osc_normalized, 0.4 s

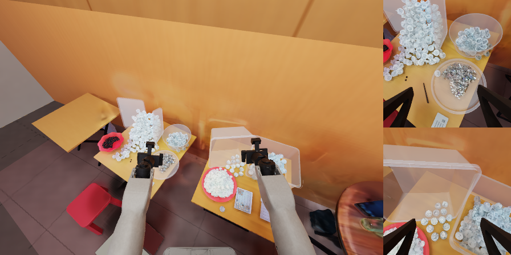R 601 -286 294, 79 -7 -61, 1 -99 13, 89. L 591 287 269, 77 7 -63, -1 -99 -13, 89. Base. Camera 158 59 1015, 66 0 -76, 0 -100 0

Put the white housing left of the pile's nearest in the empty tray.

[0.000, 0.000, 0.000, 0.000, 0.000, 0.000, -0.97, 0.000, 0.000, 0.000, 0.000, 0.000, 0.000, -0.98, 0.124, -0.022, 0.029]
